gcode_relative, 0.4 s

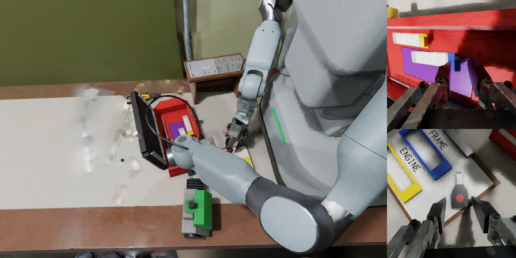R 186 -16 21, 24 41 -88, 87 -50 0, 39. L 368 -13 60, -4 -50 -87, -25 85 -47, 25. Camera 379 439 911, -3 -54 -84, -100 8 -1

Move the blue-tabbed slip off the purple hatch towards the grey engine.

T1 G91 G1 X0.0 Y0.0 Z0.0 A0.0 B0.0 C0.0 S40.1
T2 G91 G1 X-1.1 Y-1.0 Z-0.7 A0.3 B-0.2 C0.2 S0.0
